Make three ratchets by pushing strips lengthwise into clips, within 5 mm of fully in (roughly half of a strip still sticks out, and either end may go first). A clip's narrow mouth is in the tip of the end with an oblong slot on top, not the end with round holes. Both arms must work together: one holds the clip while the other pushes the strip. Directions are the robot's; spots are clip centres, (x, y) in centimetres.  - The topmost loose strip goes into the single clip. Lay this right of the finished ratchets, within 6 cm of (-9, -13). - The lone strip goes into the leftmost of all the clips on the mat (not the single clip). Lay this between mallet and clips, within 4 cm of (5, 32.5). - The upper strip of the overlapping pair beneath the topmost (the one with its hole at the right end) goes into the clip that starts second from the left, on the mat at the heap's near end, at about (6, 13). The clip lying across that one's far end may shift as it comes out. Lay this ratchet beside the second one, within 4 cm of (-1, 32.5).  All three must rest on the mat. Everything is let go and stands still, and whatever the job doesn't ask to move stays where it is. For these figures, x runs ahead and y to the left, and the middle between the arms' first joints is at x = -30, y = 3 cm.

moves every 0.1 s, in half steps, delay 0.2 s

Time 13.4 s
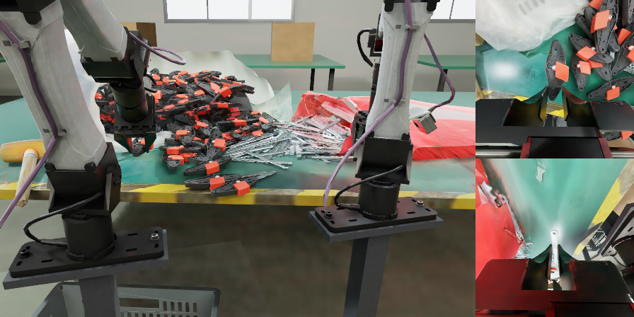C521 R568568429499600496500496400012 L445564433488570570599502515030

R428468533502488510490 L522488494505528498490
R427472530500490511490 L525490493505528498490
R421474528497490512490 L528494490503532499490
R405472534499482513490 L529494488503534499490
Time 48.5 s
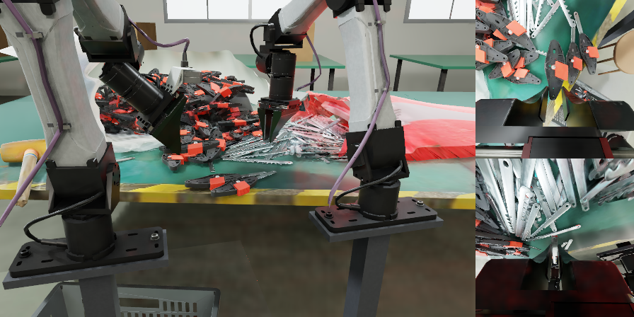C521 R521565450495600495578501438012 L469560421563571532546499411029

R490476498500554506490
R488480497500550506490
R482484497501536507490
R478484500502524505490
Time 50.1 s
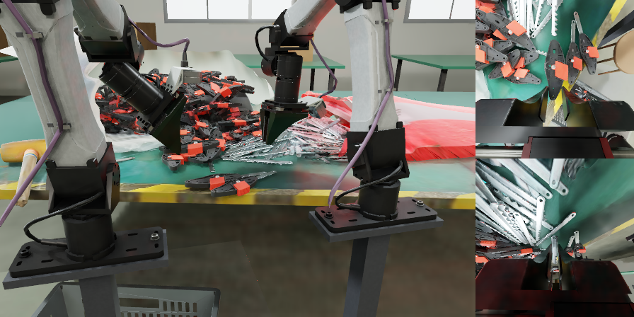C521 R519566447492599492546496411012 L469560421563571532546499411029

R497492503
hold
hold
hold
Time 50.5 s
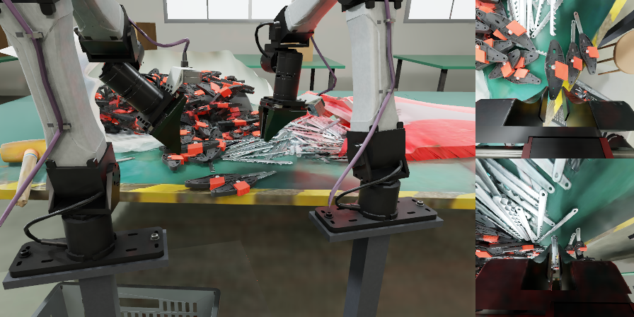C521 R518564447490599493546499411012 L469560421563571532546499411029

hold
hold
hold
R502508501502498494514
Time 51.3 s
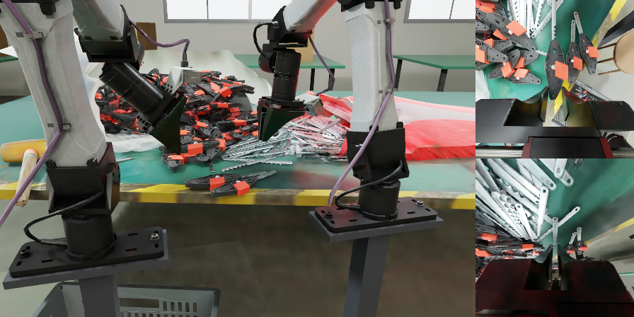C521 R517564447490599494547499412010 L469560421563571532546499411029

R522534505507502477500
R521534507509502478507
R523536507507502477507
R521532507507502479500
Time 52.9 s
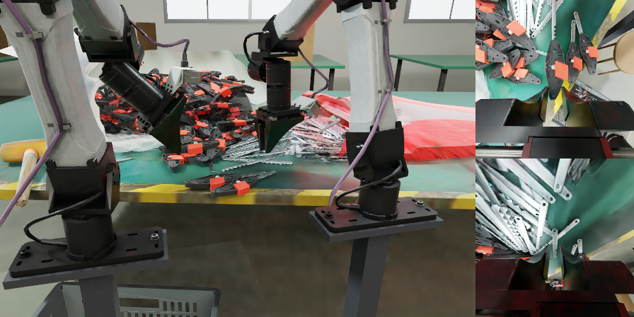C521 R519570448506600502547499412021 L469560421563571532546499411029

hold
R502506501
R504512502
R506518502501500498500
R504514502
R503512503
R503512503
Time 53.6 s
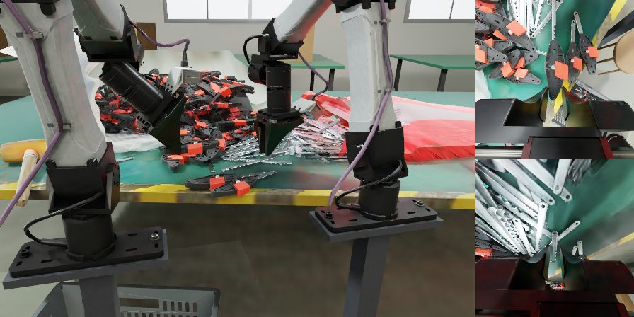C521 R519572448506600501547498412021 L469560421563571532546499411029

R503514503
R502516501
R501510503
R501506503
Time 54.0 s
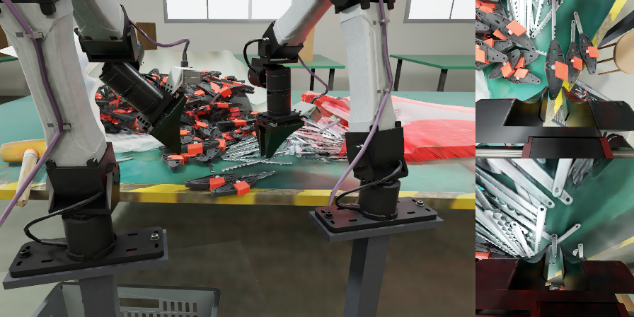C521 R519574448507600502547498412021 L469560421563571532546499411029

hold
hold
hold
hold
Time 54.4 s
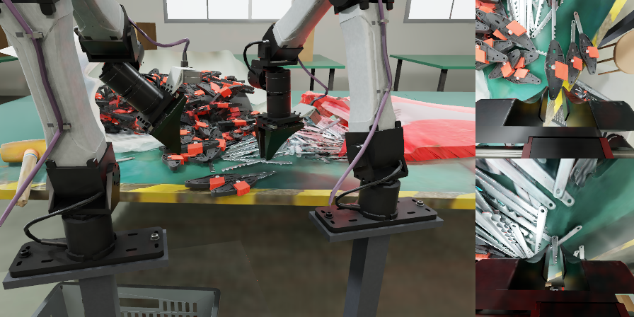C521 R519575448507600502547499412021 L469560421563571532546499411029

R502502501
R502504501
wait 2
R502500501500500500478
R502500501500500500478
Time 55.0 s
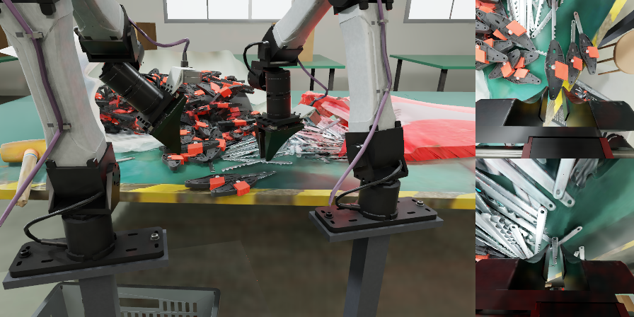C521 R519576448507600502547499412021 L469560421563571532546499411029

R502500501500500500488
R502500501500500500488
R502500501500500500488
R502482501
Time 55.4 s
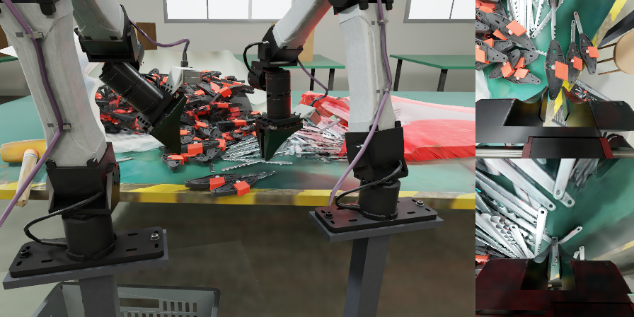C521 R519576448507600502547499412012 L469560421563571532546499411029

R504462502
R506444502497498503490
R507428503495498507490
R504432502495498507490
R503434493490498513490
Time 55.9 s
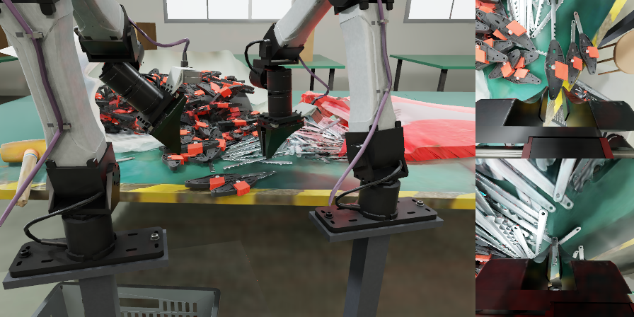C521 R521574449507600502546498411012 L469560421563571532546499411029

R501436487485496520490
R500434489485498524490
R489442485484496523490 L499494502503498499490
R480452476482496523490 L499488502507498499490
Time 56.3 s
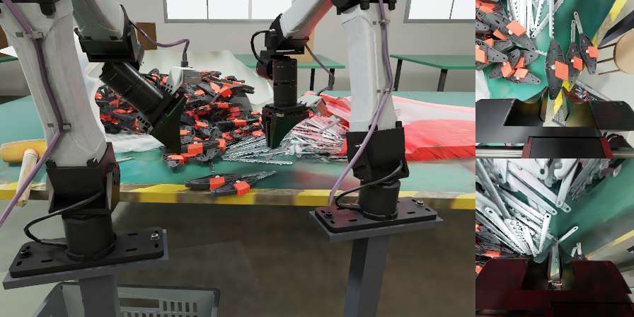C521 R524569452505600499546497411012 L469560421563571532546499411029

R474460474483496519490 L499488502507498499490
R473472476486498513490 L500496500
R473480476487498510490 L501508498497498497490
R471486477488498508490 L502516496494498498490
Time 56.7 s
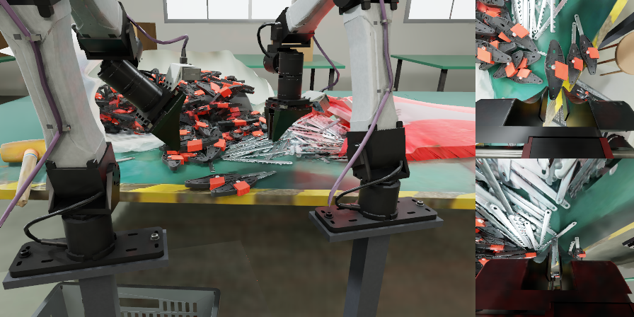C521 R524565451499600495547496412012 L469558422562570534547502412029

R468488478488500508490 L502518494493498497490
R470486479488500508490 L504518495493498497490
R471484481490500509490 L504518495494498498490
R475480483490502509490 L504518495494500498490
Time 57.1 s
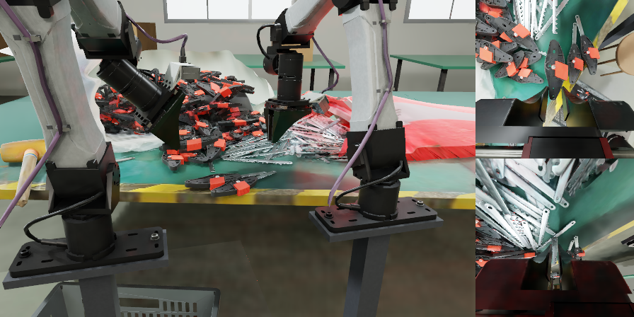C521 R523566451499600493547494412012 L468558422562570535547502412029

R477480484491502507490 L504518495494500498490
R477480484492502508490 L504518495494500498490
R477480484492502508490 L504516495
R480482485492502508490 L503514497
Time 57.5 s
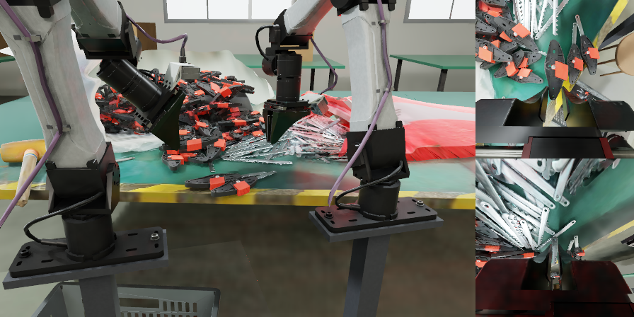C521 R523566450498600492547494412012 L468558422562570534548501412029

R487486490494502504490 L503508499
R494492493
R498498495
hold
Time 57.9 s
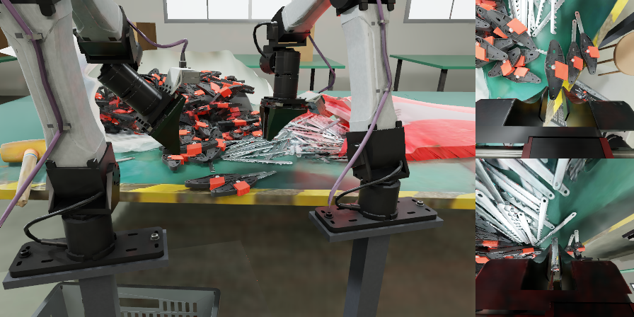C521 R520564449495599489547493412012 L469560421562571533548499412029

hold
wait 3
R498502499
R496504498
R494506498
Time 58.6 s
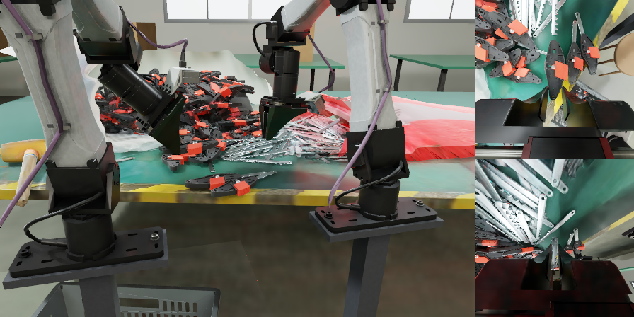C521 R520563448495599488547492412012 L469560421563571533548499412029

R493508497498500499490
R493506497
R493506497
R493506497
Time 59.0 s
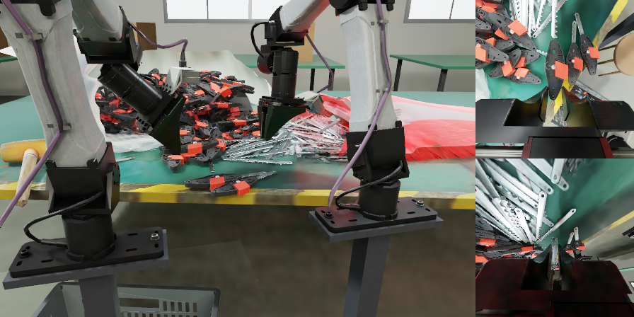C521 R519564448495599488547492412012 L469560421563570533548499412029

R491504496
R493504497
R496504498
R496504498 L501502498
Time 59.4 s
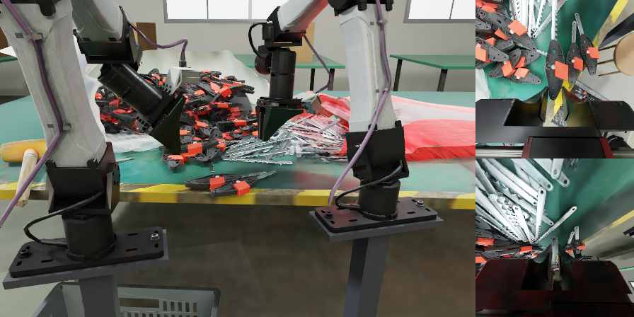C521 R518564447496599488547491412012 L469560421563570533548499412029

R496504498 L501506498497500501490
R494504498 L501508498
R494504498500498500490 L499510497496500500490
R494504498 L499510497
R494504498 L499512497494500500490
R495506496498500499490 L499508497
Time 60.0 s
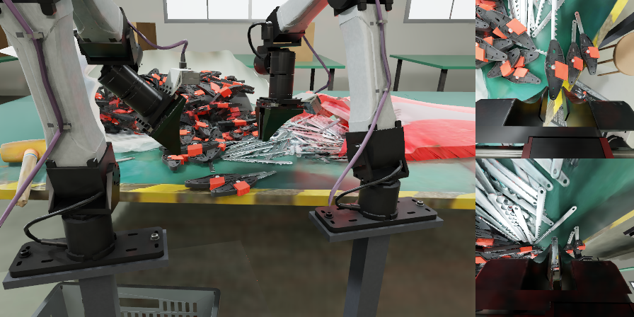C521 R517564447496599488547491412012 L469560421563571533548498412029

R492508494 L499508497
R492506494
R494504498
R500504500
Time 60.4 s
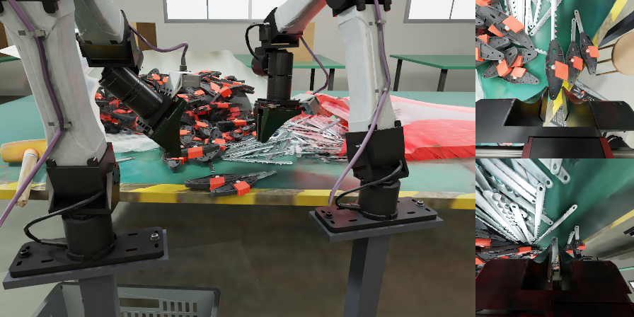C521 R516564446497599487548490413012 L469562421563571531548496412029

R502504501
R502504501
R502506501
R502504501
R502504501
R502504501
R502504501
R501504503
R501502503
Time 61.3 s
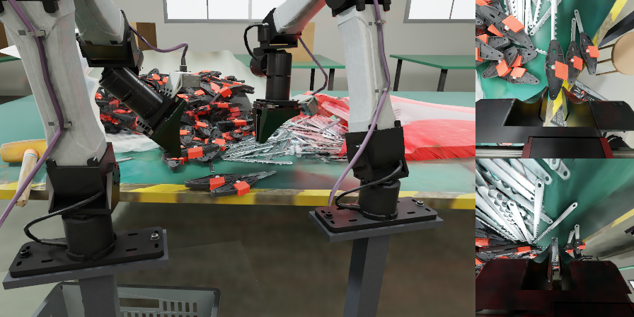C521 R516565446497599486547489413012 L469562421563571531548496412029

R501502503
R501502503
R494504500498498504490
R486506496497498507490
R478502491497498507490
R471496486
R462490482500498500490
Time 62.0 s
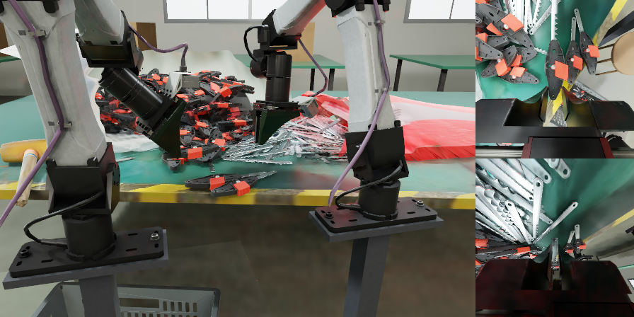C521 R515565445496599485547489413012 L469562421563571530548495412029

R454486476 L503496503
R448484474501500498490 L503496503
R451482477 L505496504
R467482486 L505496504
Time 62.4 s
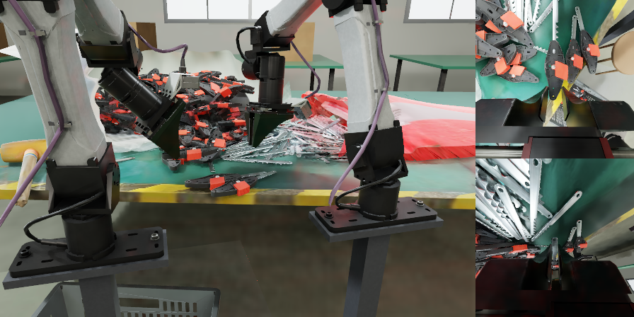C521 R511566443496599485549489413012 L468562420562572530548495413029

R470480489503504497490 L504496506
R472480490 L502496505
R469480491 L502496505
R478480495 L502496505
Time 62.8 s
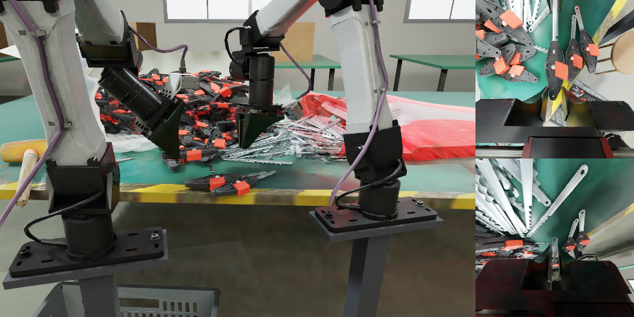C521 R505566439497599485548488413012 L468562420562572530548494413029

R483480499503502497490 L502496505
R485480500 L500496504
R484480497504502495490 L500498504
R484482496504502495490
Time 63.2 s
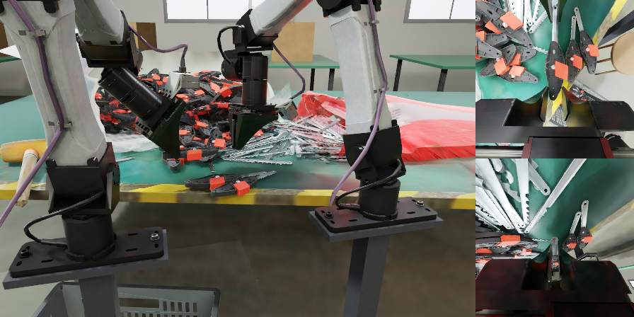C521 R501566438498599486548489413012 L469562420563572530548495412029

R485484494502502494490
R490484498
R490484498
R492486499
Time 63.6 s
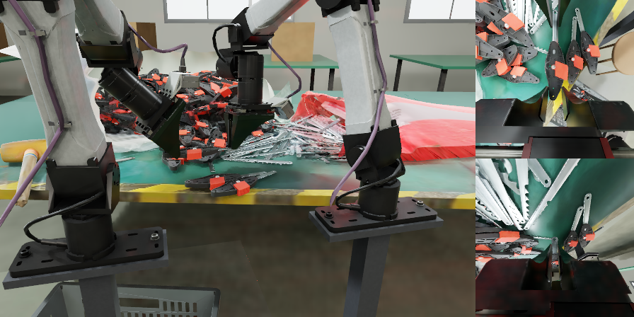C521 R499565437499599487548489413012 L468562421563572531548496412029

R492486499
R492486499
R492486499
R492490499
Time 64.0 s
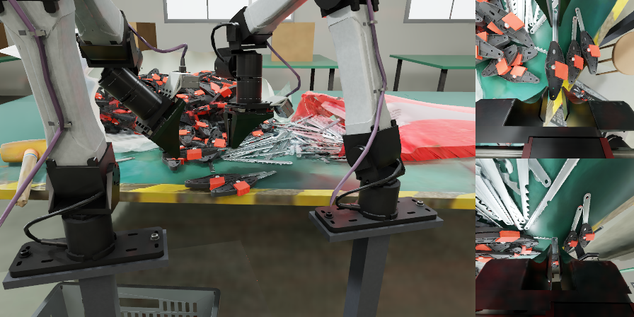C521 R499565437500599487547489413012 L468562421563572531548496413029

R492492499
R493494497
R493494497
R492494499
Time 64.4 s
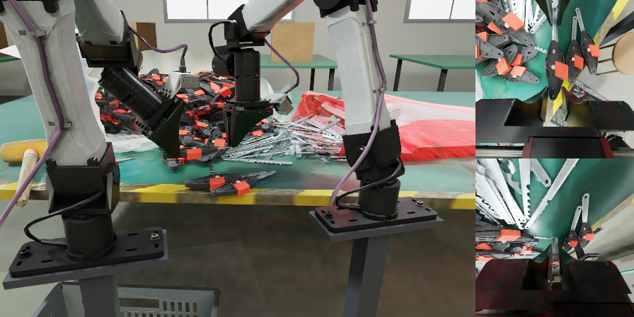C521 R499564437502599488547489413012 L468562421563572531548496413029

R492494499
R492494499
R492494499
R492496499
R492496499
R494496500
R492496499
R492496499 L500498500500500500515
R494496500 L500498500500500500515
R494496500 L500498500500500500514
R510504506
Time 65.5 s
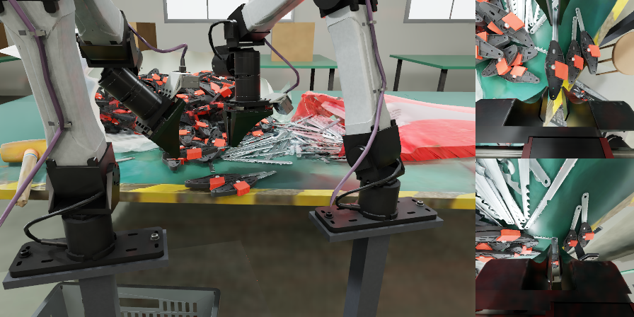C521 R499564437503599488547488412012 L468562421563572531548496413029

R516506509504500495490
R516506509504500495490
R516506509504500495490
R534506517504500495490 L487490495
R552506526504500495490 L478478491
R579508523504502495490 L479478489499490502500
R599506513505504493490 L483484484499482502500
